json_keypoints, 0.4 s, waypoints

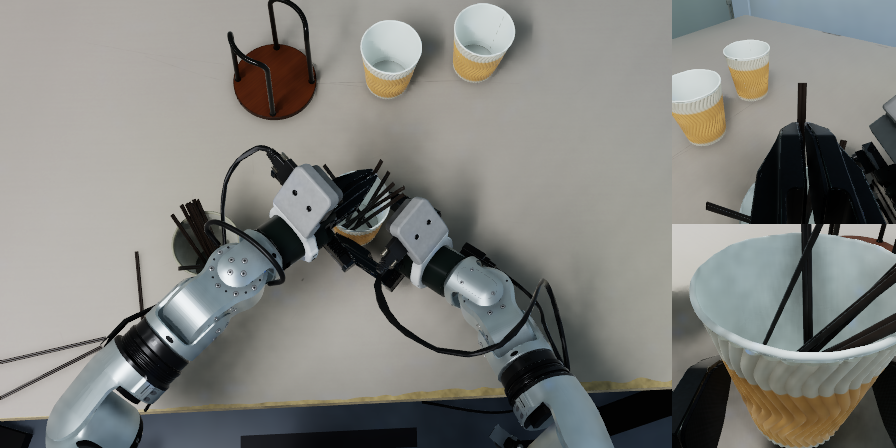R 379 -44 39, 60 76 -26, 79 -62 0, 62. L 386 -45 139, 65 -74 -17, -75 -66 -3, 3. Camera 65 -18 939, 32 0 -95, 1 -100 0
{"right": {"points": [307.4, -134.7, 70.1, 347.0, -18.3, 39.3, 411.4, -69.0, 39.3]}, "left": {"points": [307.7, 43.3, 159.8, 377.6, -52.8, 139.1, 394.8, -37.7, 139.7]}}

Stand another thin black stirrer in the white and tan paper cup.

{"right": {"points": [308.3, -135.7, 69.6, 348.1, -19.5, 40.0, 410.6, -68.2, 39.0]}, "left": {"points": [302.1, 39.1, 144.3, 374.3, -54.7, 122.1, 389.2, -41.2, 122.6]}}
